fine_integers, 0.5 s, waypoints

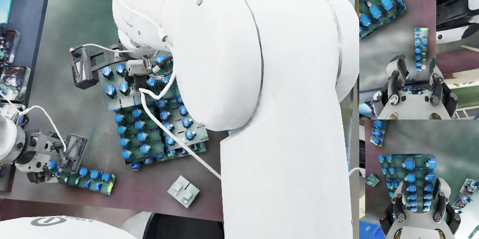R 423 41 160, -8 41 -91, 96 28 4, 75. L 235 192 109, -12 -26 -96, -98 17 8, 55. Camera 146 -200 843, 25 18 -95, 5 -98 -17
42259,4125,16028,-16700,-22372,-4074,7546,23512,19220,10906,18609,-21893,1767,5508

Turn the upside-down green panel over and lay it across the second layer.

42310,4384,14324,-17160,-23111,-2961,3448,22893,19470,10250,18726,-22102,1292,5422
